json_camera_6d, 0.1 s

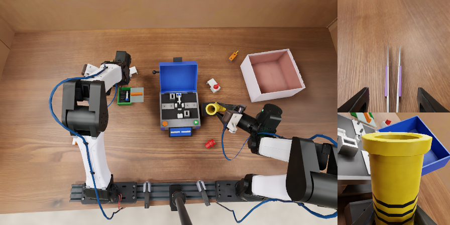R 190 -17 735, -78 -48 40, 36 -87 -34, 34. L -331 -123 826, -85 6 52, 13 -94 32, 48. Camera 787, 0 -31 -95
{"right": {"position": [0.190, -0.017, 0.735], "rotation": [-0.515, 0.119, -0.849, 0.359, -0.869, -0.340], "gripper": 0.034}, "left": {"position": [-0.331, -0.123, 0.826], "rotation": [-0.512, -0.337, -0.790, 0.128, -0.939, 0.318], "gripper": 0.048}}

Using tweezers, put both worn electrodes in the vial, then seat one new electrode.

{"right": {"position": [0.190, -0.017, 0.735], "rotation": [-0.514, 0.120, -0.849, 0.358, -0.869, -0.340], "gripper": 0.022}, "left": {"position": [-0.333, -0.125, 0.822], "rotation": [-0.493, -0.341, -0.800, 0.128, -0.938, 0.321], "gripper": 0.049}}
